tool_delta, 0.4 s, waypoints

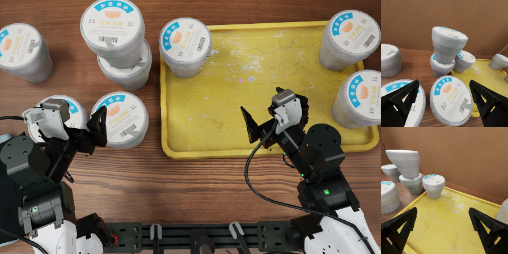R 155 673 271, -44 25 86, 88 -7 47, 94. L -238 665 251, 25 29 92, 96 -22 -19, 94. Camera 897, -1 95 30, 100 1 0

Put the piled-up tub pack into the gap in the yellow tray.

R623425614552484482500 L609479549453473539500
